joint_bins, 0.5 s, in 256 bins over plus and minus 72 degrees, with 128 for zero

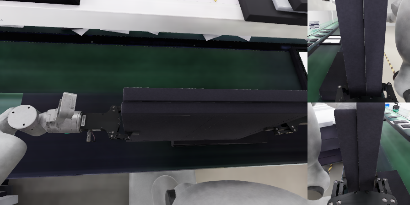R joints -38 68 29 -113 62 4 79, 255 -190 322, -1 99 -16, 100 0 -7, 51. L joints -46 92 77 -105 -81 -25 -75, 258 202 305, -2 -100 -5, -100 1 7, 51. Camera 157 198 753, 33 -12 -94, -5 -99 11

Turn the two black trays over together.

119 123 144 118 108 110 121 34 128 124 129 133 140 96 136 38
